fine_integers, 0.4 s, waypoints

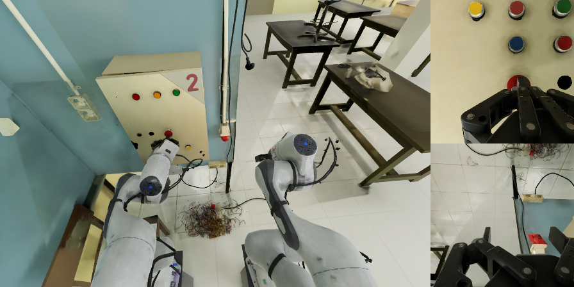R 353 -308 1213, 49 -1 -87, -3 100 -2, 88. L 472 170 1290, 94 1 -33, -1 100 0, 1. Camera -123 -33 1890, 67 -3 -75, -8 -100 -3
35250,-30820,121250,-449,26253,-197,8840,47216,17045,129009,-67,19101,82,84

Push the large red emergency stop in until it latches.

35251,-30820,121252,-449,26252,-197,8840,49476,17211,128809,-16,19320,69,35
